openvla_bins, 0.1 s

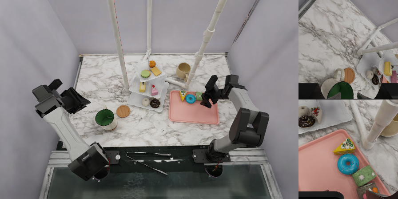R 337 1 999, -57 -1 82, 57 -72 40, 72. L -308 24 809, 22 -26 94, 77 -55 -33, 32. Camera 961, 0 -49 -87

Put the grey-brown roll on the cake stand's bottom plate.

137 126 131 129 125 123 249 128 128 128 128 128 128 111
